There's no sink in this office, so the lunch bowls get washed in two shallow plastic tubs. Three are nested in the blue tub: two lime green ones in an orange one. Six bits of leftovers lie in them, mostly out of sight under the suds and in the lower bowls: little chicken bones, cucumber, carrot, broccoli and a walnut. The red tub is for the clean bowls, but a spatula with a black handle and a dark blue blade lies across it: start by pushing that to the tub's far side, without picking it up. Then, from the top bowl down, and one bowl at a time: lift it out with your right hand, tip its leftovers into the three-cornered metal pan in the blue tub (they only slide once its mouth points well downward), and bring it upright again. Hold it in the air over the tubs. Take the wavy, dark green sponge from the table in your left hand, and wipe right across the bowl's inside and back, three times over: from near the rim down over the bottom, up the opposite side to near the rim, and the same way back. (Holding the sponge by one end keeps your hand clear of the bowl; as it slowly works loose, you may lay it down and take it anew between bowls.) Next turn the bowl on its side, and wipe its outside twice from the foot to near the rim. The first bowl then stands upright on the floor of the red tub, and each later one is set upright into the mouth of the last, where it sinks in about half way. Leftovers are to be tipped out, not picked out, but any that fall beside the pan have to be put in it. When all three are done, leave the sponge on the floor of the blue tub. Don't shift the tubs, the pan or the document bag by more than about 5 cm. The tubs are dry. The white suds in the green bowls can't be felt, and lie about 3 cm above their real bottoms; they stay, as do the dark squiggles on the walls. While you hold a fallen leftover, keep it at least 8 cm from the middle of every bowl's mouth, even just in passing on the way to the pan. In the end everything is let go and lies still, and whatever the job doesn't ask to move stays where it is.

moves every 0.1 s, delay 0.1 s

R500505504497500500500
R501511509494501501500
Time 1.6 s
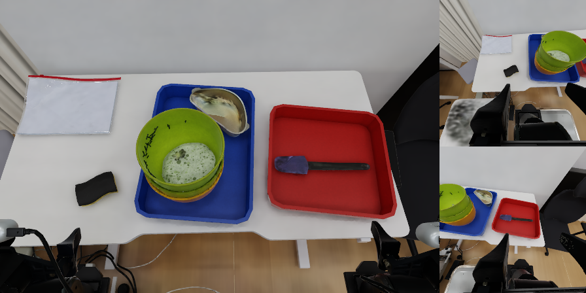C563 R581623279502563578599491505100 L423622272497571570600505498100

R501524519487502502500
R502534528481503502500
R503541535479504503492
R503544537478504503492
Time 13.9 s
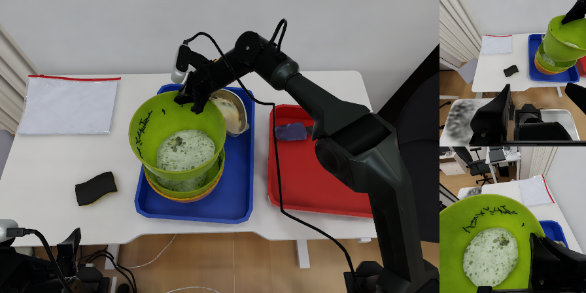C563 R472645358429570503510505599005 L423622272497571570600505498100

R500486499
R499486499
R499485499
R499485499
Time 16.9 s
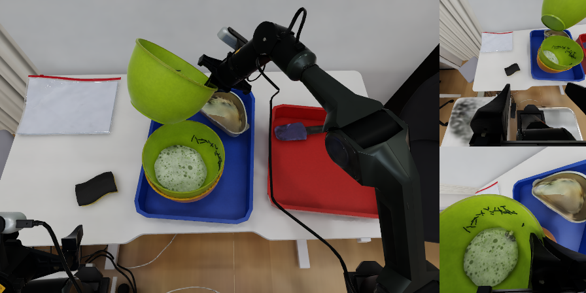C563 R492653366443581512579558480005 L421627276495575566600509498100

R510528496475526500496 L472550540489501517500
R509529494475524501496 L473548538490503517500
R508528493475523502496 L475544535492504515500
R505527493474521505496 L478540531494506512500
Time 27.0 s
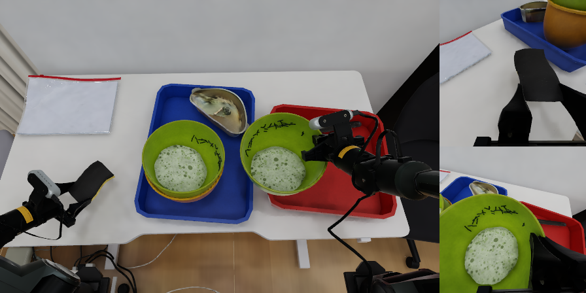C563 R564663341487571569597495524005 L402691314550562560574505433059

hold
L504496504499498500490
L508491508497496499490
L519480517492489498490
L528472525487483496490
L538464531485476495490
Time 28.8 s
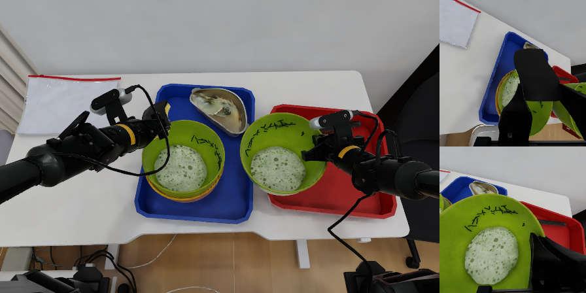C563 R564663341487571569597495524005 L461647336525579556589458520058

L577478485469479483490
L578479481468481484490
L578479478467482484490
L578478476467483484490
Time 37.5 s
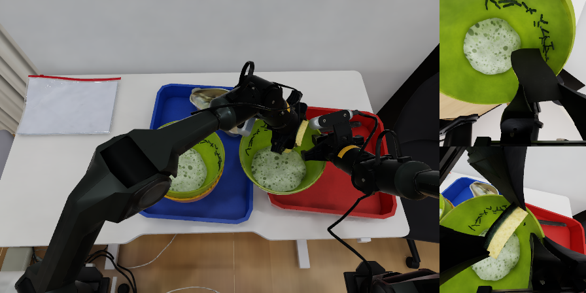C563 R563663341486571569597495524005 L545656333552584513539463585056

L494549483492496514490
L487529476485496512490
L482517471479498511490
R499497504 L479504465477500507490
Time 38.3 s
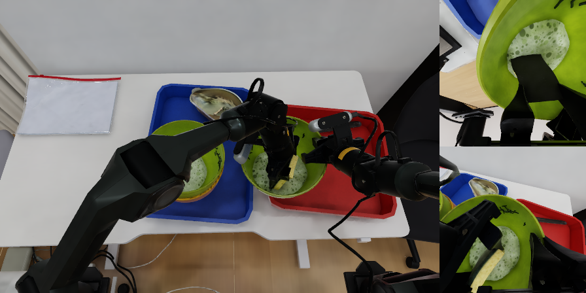C563 R564664340487573567597494525005 L540665317541590486540497592056

R499497503 L479447481490501493490
R500498502 L484461485493502496490
L487474489496502498490
L490487491497501500490
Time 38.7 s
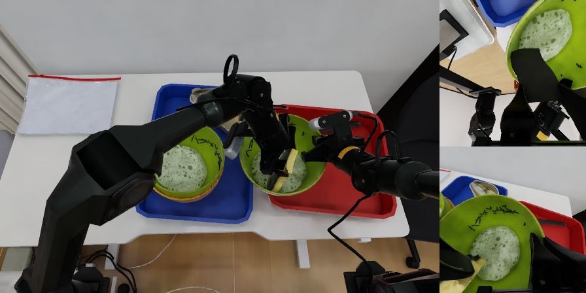C563 R564663341487572569597494525005 L536649313549585479539500592056

L492495493497501501490
L493498494497501502490
L494499494497501502490
L494499494497501502490
L494499494497501502490
L494499494497501502490
L495499494498501502490
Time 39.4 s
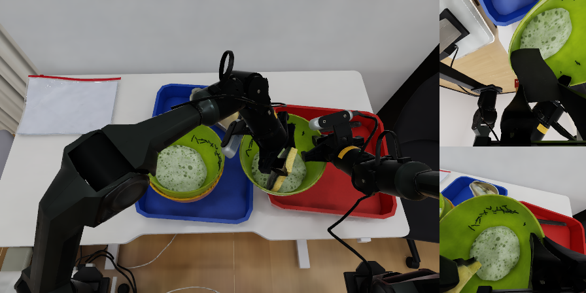C563 R564663341487572569597495524005 L535646312550584479539500592056

L496501494
L497502494
L497502495
L498503496
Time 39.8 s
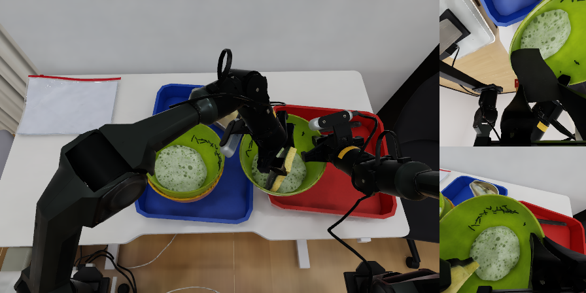C563 R564663341487572568597495525005 L534646312549584478540500592056

L498503496
L499502496
L499502496
L499502496
L500506498501501500490
L502509499504501499490
L506521503507502498490
L510532507511502499490
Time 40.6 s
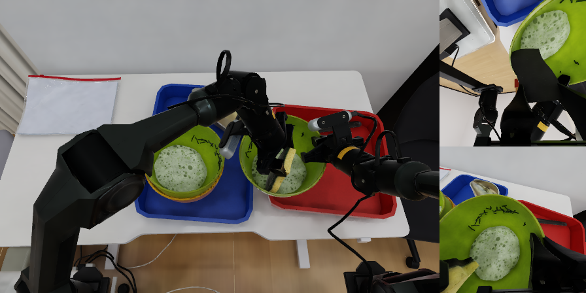C563 R563663340486572568596494526005 L534646311550584479539500592056

R501499501 L516549514511501502490
L522561521511500506490
L523563529513498508490
L522556535516497507490
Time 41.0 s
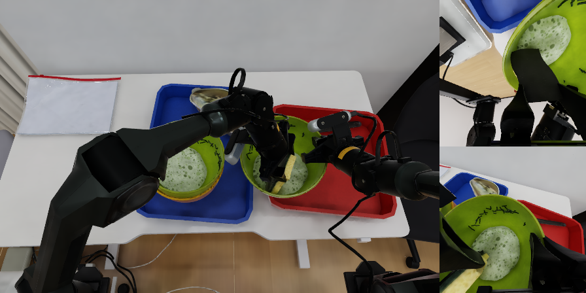C563 R564664340487573568596492527005 L537659313546588484541495591056

R499497503 L519539542522496504490
R499497502 L518523548526497500490
R499497502 L522504548528500493490
R498498502 L526490550530503486490
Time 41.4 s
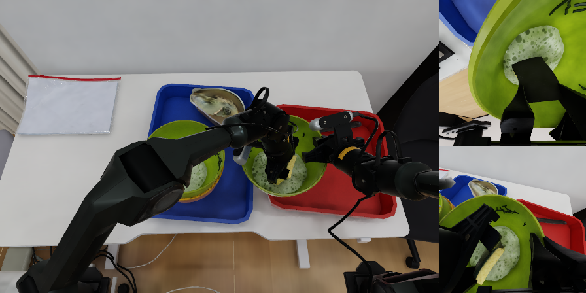C563 R564664340487572568597495523005 L541670320537593498540486591056

R496500499 L520472553529505481490
R494503496499497499496 L513455556528506478490
R495504494498497499496 L510436551525503476490
R497505494497497498496 L506422546521498474490
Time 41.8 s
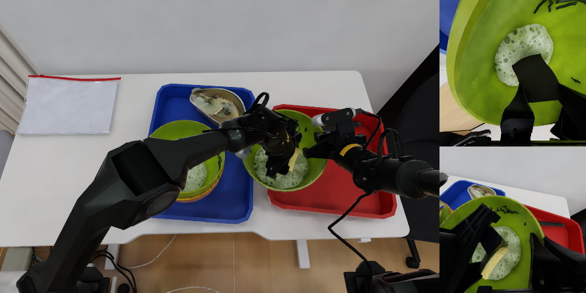C563 R564662342487570570597496523005 L542665327548587513543464583056

R501506494497498497496 L504425536517495477490
R502506495497498497496 L505434527514494481490
R502505496498499498496 L507461524512496487490
R502504497 L507482522511497492490
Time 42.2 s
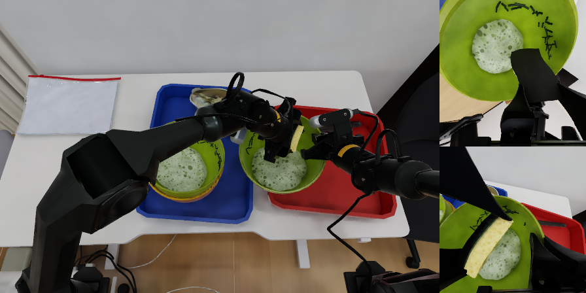C563 R563662342486571569597495524005 L541651330559578519535454582056

R502503498 L511510523510500498490
R501503498 L514529524509502503490
R501502499 L519542519506501507490
R501502499 L520546513502498509490
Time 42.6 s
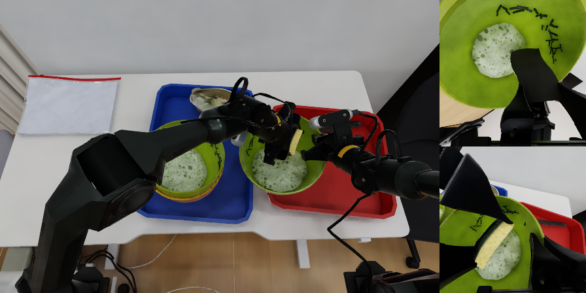C563 R563662341487571569597495525005 L542659330555582517538457582056

R501501499 L513536504497495509490
L505526499494493508490
R501499502 L498515492489495506490
R500496505 L493511485484497504490
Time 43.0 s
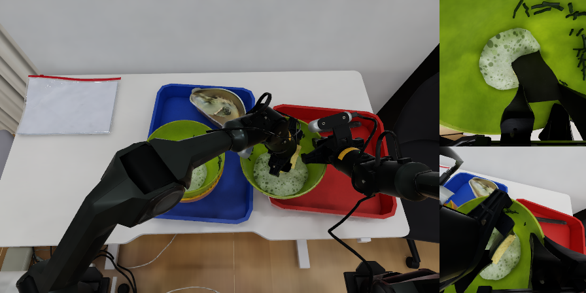C563 R564664339487573567597494525005 L544671326542590510540471587056

R499494506503501501496 L493499480484500500490
R499494506503500501496 L494489478485501495490
R499494506 L491470481489502491490
R499494506 L488453484492502488490
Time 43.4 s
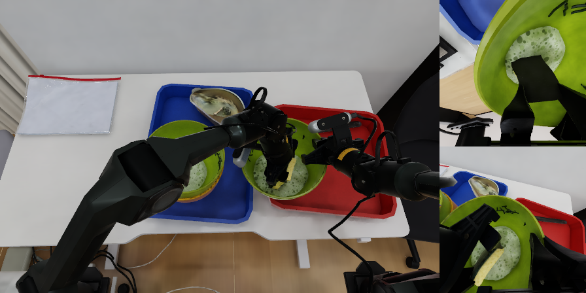C563 R564665339487574566596494526005 L539669317539591492541491591056

R500495506502501501496 L488447485494502488490
R501495505 L489449489497501490490
R501496504 L494462497500500493490
R501497503 L499473504501500495490
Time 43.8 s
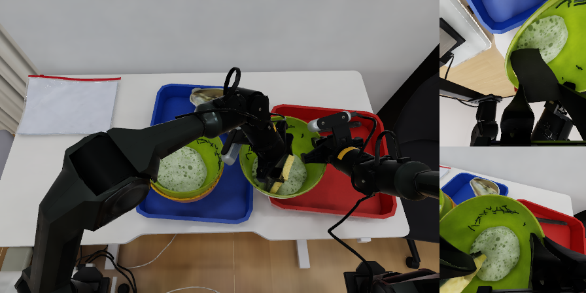C563 R563664340486573567596494526005 L534653311548586484541493591056

R502499501 L503467508501500497490
R502500499500500499496 L505455512500500498490
R501500501500502502496 L501435513503500496490
R498500502500505505496 L497424515508500494490
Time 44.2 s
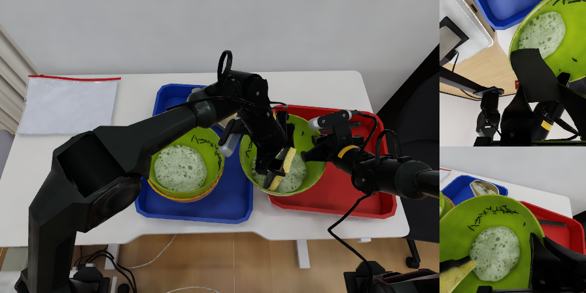C563 R563663341486571569597494525005 L533642311548586481543496590056

R494503507499510512496 L491430522514506488490
R490509508497512518496 L487435530520512482490
R486515511496513521496 L481453530523519480490
R484519513495513522496 L476466529523522481490
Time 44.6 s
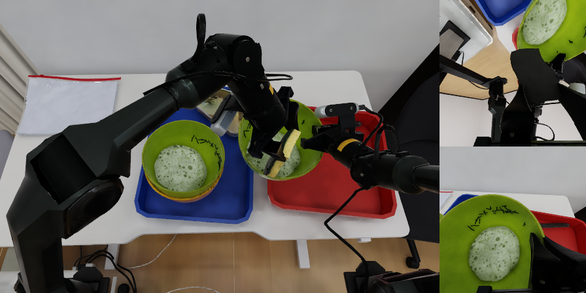C563 R563661348485566574599512509005 L527621313555582483553482583056

R483521514495512521496 L475479526523523482490
R482521514495510521496 L476485526523522482490
R480521514495509521496 L476489527525521482490
R479521515495508521496 L476491530526520482490
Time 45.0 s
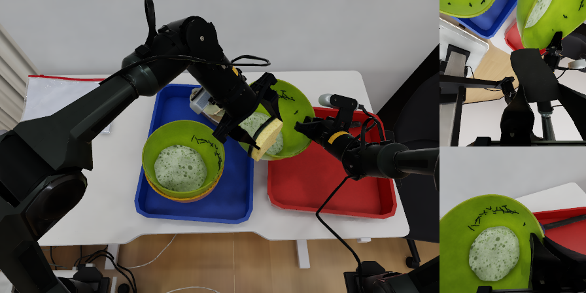C563 R559664354482562576594534494005 L518619316561577478568464564056

R478521515495507522496 L475493533528518483490
R477521515495507522496 L474495535530517484490
R475520515495506522496 L473497536532516485490
R474520514495505522496 L472499538533515486490
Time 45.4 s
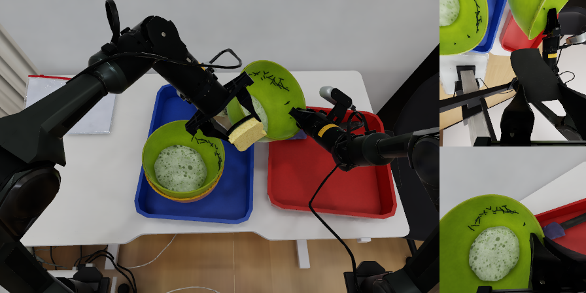C563 R554668363476557578580558483005 L507621319566571476574443536056

R473518514496503523496 L471502542535513487490
R472518513496502523496 L470504546536511488490
R470516512496501524496 L468506550539510490490
R470515511496500524496 L467507554541508491490
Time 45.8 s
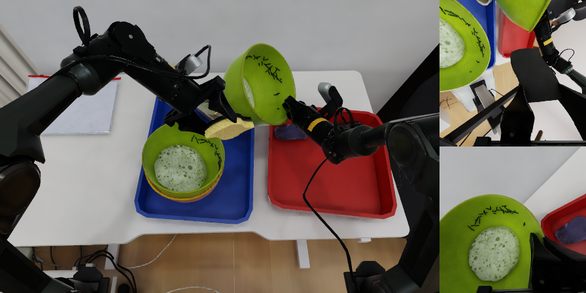C563 R547671371468549581559577476005 L497624324570568478570429503056

R468514510496499524496 L466508558542507493490
R467513509496497524496 L465509561543505495490
R465511508496496524496 L464510563544504497490
R464509507496495525496 L463512564544502499490
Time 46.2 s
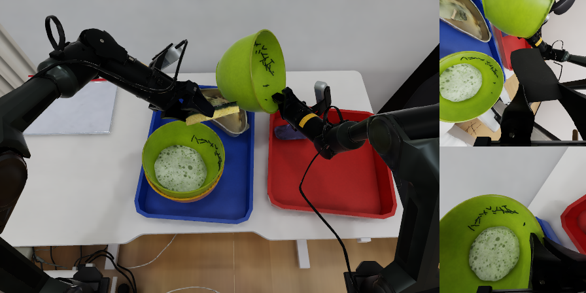C563 R538673378457538582532591474005 L487628335574566491561427468056

R464508505497493524496 L462513565543501501490
R463507504497492524496 L460515566541500503490
R466507501497492520496 L463515562537499504490
R468507499497492516496 L466513557533498505490
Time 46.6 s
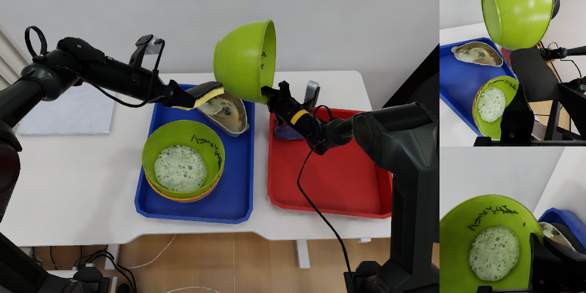C563 R529671384446523581504597475005 L478632348577563509555443439056

R474508496497493510496 L473510547525496505490
R478509493497494506496 L477507540520495505490
R484510491497495502496 L482505532514494505490
R487512490497496500496 L484503528511493505490
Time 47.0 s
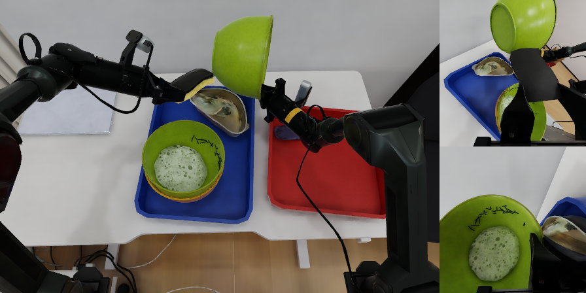C563 R523670386440515579491596475005 L473634356577561519552456427055

R488512490497496498496 L485503526509492505490
R489513490497496497496 L485503526508492505490
R489513490497496497496 L485502526508492504490
R489513490497496497496 L485502525508492504490
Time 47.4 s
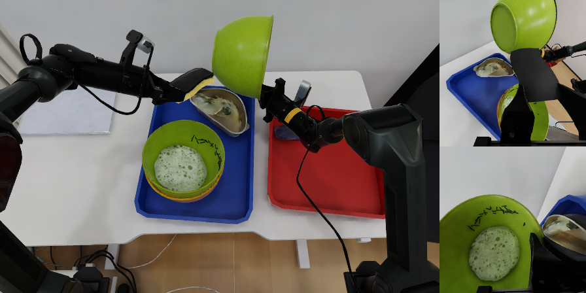C563 R522670385439514578489596475005 L473634356577561520552458426055

R491511492497497497496 L487501523507493504490
R494509494498498498496 L491500518506495503490
R498508496 L494499512504497502490
R501506498 L497499506
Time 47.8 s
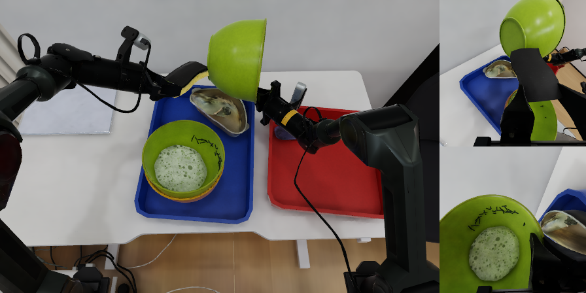C563 R519672383437516576492596473005 L469635361573562527558464427055

R502504499 L499499502
R502502499
hold
hold
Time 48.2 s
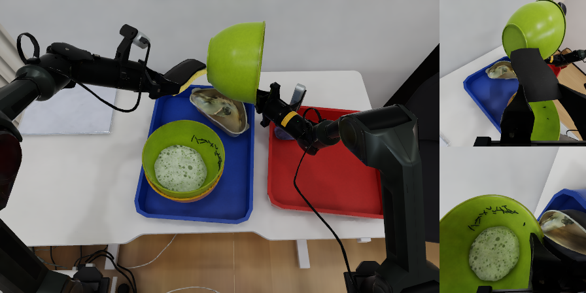C563 R519673383437517576492596472005 L469635362573562528558465427055

hold
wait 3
R503500500500501498496 L502498498497499499490
R506501500500502496496 L504496495495499499490
R513504497500503491496 L510492488489497498490
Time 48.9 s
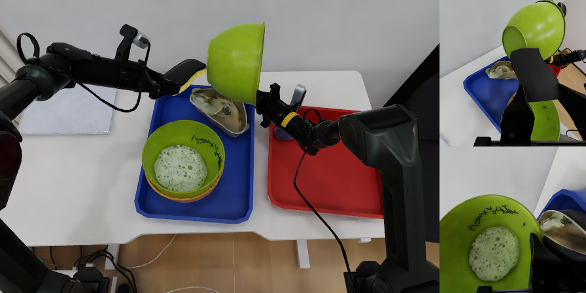C563 R520674382437518576494596472005 L469635362573562529559464428055

R519503497500504487496 L515488481483496498490
R525502495501505482496 L525483473477495497490
R528501494501505479496 L530479469474495497490
R528501491501504477496 L533479467472494497490
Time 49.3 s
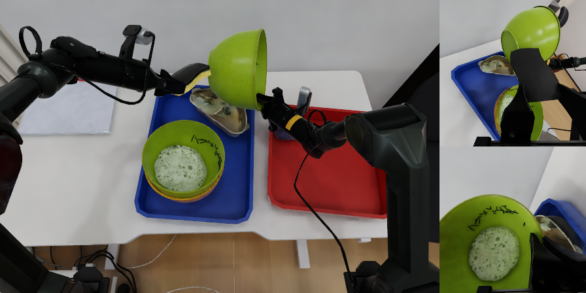C563 R526677380443528577509595471005 L473632358573565522563450440055

R528501490501503476496 L534480466471493498490
R527500488501502475496 L534481467471492499490
R527499487501501475496 L534481467471491500490
R526497485501499475496 L534482468471490502490
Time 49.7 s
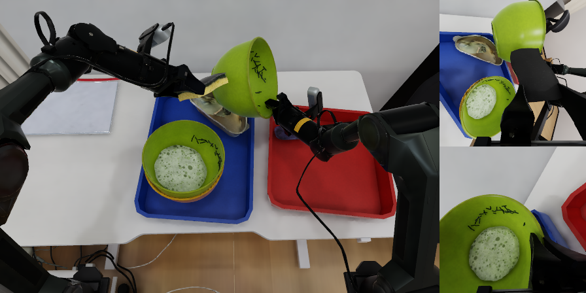C563 R537679375455544578538588472005 L486626347574567507565431469055

R526496484501498475496 L535483469471489503490
R525495483500497475496 L535485471472488504490
R524494482500497476496 L535488472473487505490
R522492479500495476496 L535493475474486507490
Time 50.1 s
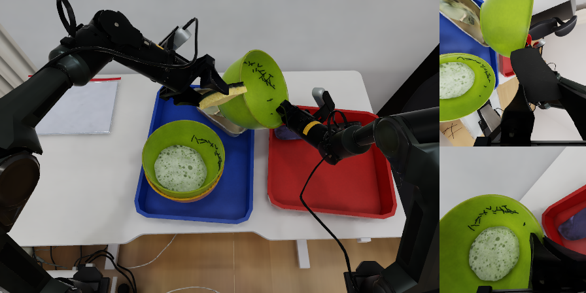C563 R545678369464553577560576475005 L496621339573569498569427496055

R521491477500494477496 L535496477474485508490
R520490474500492477496 L535500480476483509490
R519489473499491478496 L534502481477482509490
R518487471499490478496 L534506484479480510490
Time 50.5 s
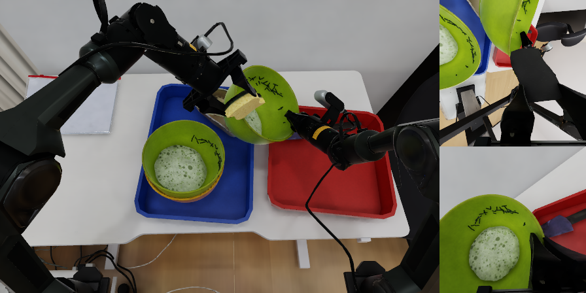C563 R553674360473562573583554484005 L510618331569572491570437532055

R517487470499490478496 L534508486480479511490
R516487468500488479496 L534509487482478511490
R516488467500488479496 L534510487483477511490
R515489467499487479496 L533511488485476510490
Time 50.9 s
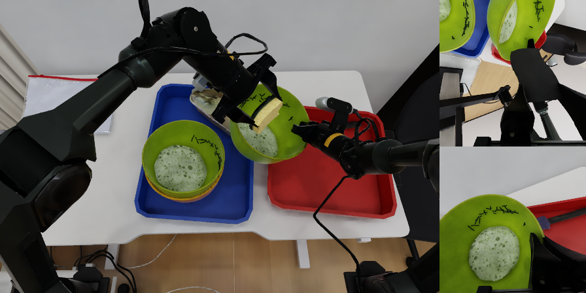C563 R559670351478567571594535495005 L521619327564576492566451557055

R513490467499486479496 L532511489486476510490
R512492471499488482496 L527511491489478508490
R510494475499490485496 L523509493491481507490
R507496483499493490496 L515508495494486506490
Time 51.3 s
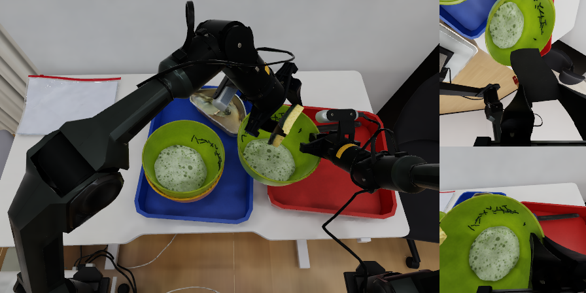C563 R563665342483571568598512512005 L532621323559581496552466578055

R506497488499496493496 L510506496496490504490
R504498494499499497496 L503505497498495503490
R503500496 L501503498499498503490
R502500498 L500503499
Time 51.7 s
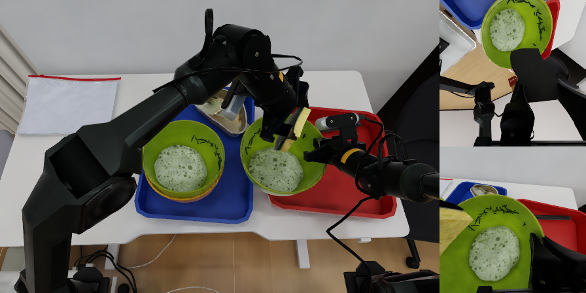C563 R564664338484573567598504518005 L536622322557582498544471585055

R501500498 L500503498
L499503497
L499503496
L500503497
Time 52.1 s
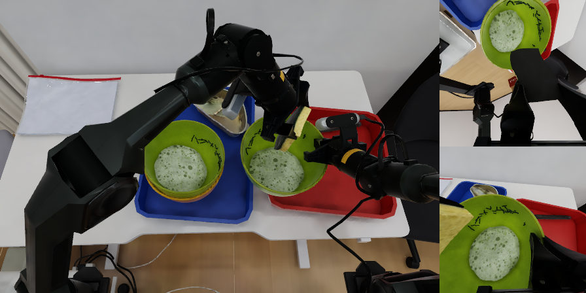C563 R564664338484573567598504518005 L536622323556583499544472585055

L500502498
hold
hold
hold
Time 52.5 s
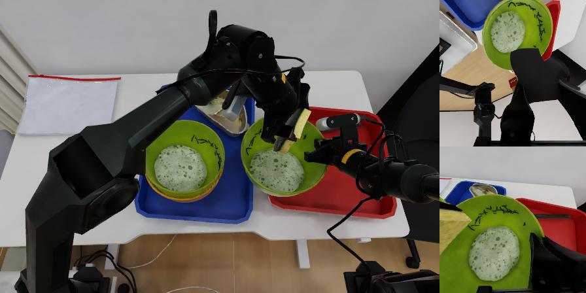C563 R565664338485573566598504518005 L536623322555584498545472585055

L500507498498500501490
L500514496496500503490
L499534490490499507490
L498550484485499510490
L500557477483499511490
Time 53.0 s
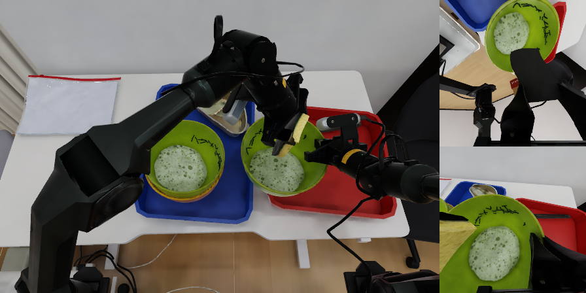C563 R565664338485573566598505517005 L536630321550586493545480587055

L501557472483500510490
L499540473487500507490
L496525476492501504490
L500521489496500502490
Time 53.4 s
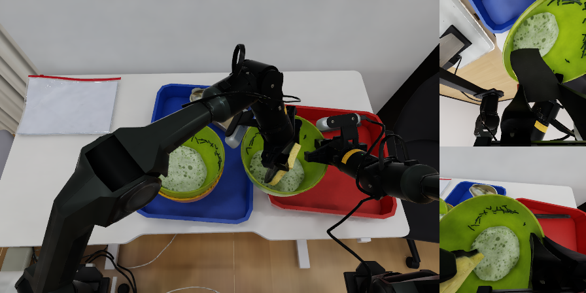C563 R565664338485573566598505517005 L535645313541589480547498588055

L506524500499500501490
R501498503 L512539507503500504490
R501498503 L516554510505500506490
R501498503 L515556518510499508490
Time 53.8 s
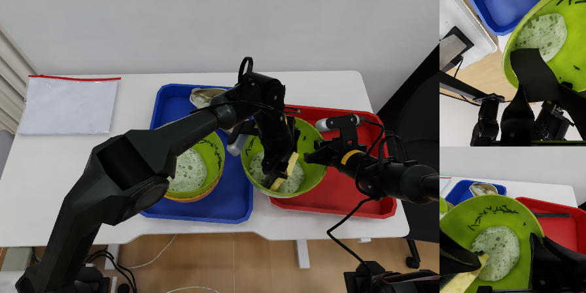C563 R565665337485574566598505518005 L537654313538590480547500588055

R501498503 L512551524512498508490
R501498503 L510533531517498505490
R501498502 L511517535521499501490
R499498502 L515502538524502494490
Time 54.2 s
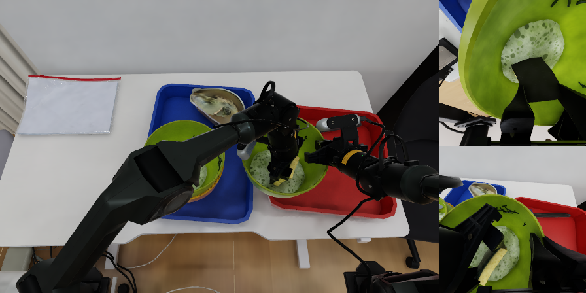C563 R565665337485574566599505516005 L541668318531595492547492588055

R497499501 L518495544526505489490
R495501499 L513478546523507485490
R496501499 L507463544519508483490
R496500499 L502447535514504481490
